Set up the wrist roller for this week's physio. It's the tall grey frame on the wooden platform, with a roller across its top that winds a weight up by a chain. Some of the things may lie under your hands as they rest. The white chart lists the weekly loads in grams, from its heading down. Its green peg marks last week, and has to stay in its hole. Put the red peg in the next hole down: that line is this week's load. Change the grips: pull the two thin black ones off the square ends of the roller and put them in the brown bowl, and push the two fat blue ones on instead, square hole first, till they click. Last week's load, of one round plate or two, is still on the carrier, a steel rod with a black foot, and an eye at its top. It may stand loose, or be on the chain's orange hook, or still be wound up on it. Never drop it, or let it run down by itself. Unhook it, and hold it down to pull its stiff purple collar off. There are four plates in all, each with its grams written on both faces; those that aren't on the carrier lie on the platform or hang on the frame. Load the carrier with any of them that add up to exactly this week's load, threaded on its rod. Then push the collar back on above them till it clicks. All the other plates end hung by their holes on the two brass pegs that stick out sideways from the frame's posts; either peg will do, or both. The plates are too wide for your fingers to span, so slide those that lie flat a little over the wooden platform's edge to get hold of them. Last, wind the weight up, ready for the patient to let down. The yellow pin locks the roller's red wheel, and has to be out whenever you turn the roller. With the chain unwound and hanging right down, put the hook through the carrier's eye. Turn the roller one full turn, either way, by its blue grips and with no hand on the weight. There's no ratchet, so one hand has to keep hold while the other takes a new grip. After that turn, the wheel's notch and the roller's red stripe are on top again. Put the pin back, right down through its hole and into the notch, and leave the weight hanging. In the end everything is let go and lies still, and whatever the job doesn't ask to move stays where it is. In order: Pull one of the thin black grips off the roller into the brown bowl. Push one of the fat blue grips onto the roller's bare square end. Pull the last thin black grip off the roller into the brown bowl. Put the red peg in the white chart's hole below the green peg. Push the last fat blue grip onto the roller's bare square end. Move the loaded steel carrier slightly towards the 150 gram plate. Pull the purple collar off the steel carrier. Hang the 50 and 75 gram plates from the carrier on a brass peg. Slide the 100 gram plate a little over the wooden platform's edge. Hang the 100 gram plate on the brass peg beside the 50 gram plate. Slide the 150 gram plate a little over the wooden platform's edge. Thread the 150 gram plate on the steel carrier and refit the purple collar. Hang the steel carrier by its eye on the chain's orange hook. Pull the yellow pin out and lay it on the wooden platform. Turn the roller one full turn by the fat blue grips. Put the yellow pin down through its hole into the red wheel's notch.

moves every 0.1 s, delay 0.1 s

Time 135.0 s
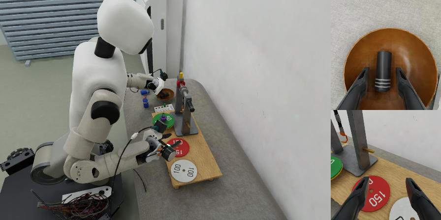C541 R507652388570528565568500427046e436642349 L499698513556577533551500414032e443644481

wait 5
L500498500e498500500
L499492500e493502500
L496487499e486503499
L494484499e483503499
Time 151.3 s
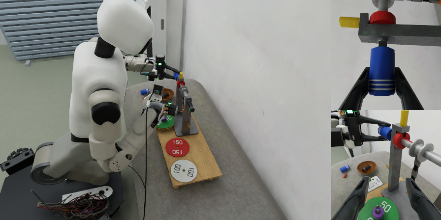C541 R499638430533516593594505466046e455652366 L516638468583504444495600499028e439634496

L500501495
L500501496
L500501496
L500501495
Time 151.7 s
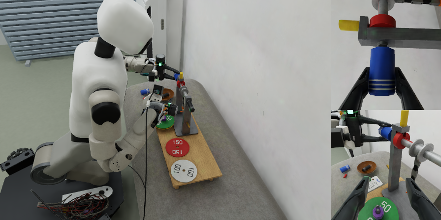C541 R499638430533516593594505466046e455652366 L516638467583504444495600499028e439635496

L500501495
L500501496
L500501498
hold
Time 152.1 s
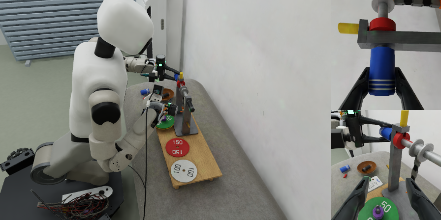C541 R499638430533516593594505466046e455652366 L517638466583504444495600499028e439635495

hold
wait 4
L500501499500500500518
L500501499500500500518
L500500501500500500511
